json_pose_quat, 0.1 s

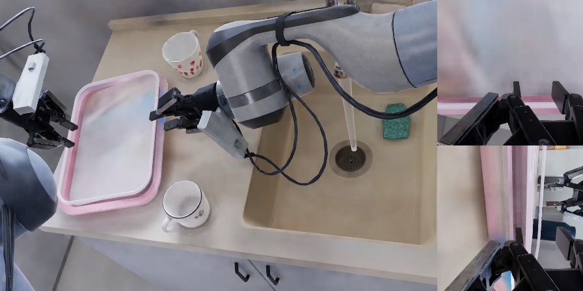R 642 265 81, 22 94 -27, 5 27 96, 44. L 682 483 88, -6 -31 -95, -99 17 1, 42. Camera 7 -13 856, 55 17 -81, -16 -94 -31
{"right": {"position": [0.642, 0.265, 0.081], "rotation": [0.073, 0.084, 0.793, 0.599], "gripper": 0.044}, "left": {"position": [0.682, 0.483, 0.088], "rotation": [0.124, 0.637, -0.754, 0.098], "gripper": 0.042}}

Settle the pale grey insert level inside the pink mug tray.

{"right": {"position": [0.642, 0.264, 0.081], "rotation": [0.072, 0.085, 0.792, 0.600], "gripper": 0.045}, "left": {"position": [0.681, 0.484, 0.074], "rotation": [0.123, 0.636, -0.755, 0.099]}}
